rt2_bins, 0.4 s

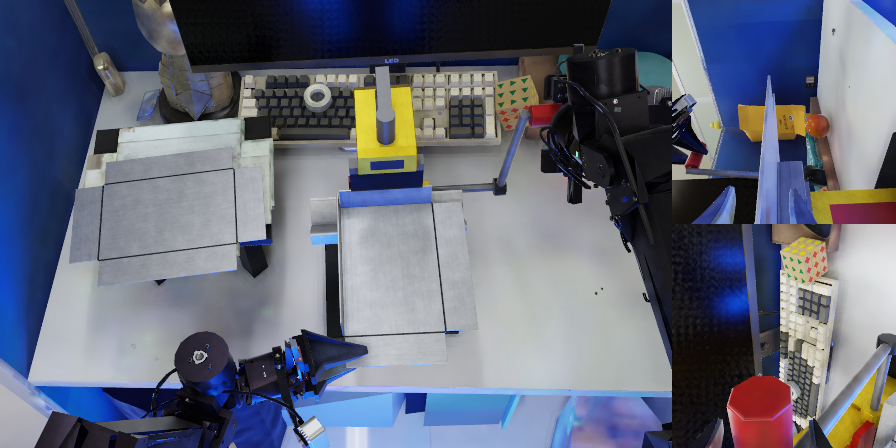R 561 -218 319, 77 1 -64, -64 0 -77, 40. L 338 27 152, 19 -98 0, 1 1 -100, 26. Camera 3 3 1011, 52 5 -85, -2 -100 -7

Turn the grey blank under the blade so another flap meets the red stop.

0 128 128 128 128 128 128 137 128 128 128 128 129 128 255
